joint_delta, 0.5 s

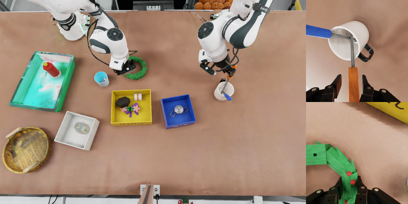R joints 14 23 32 -138 -31 154 44, 314 -155 18, 2 -1 -100, 49 -87 2, 29. L joints -62 -3 29 -145 40 121 -7, 390 422 150, 11 54 -84, -78 -47 -40, 41. Camera 860 33 1039, -32 -1 -95, 0 100 -1

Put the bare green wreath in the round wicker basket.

R373302596472759390364471 L471386456581462309544501
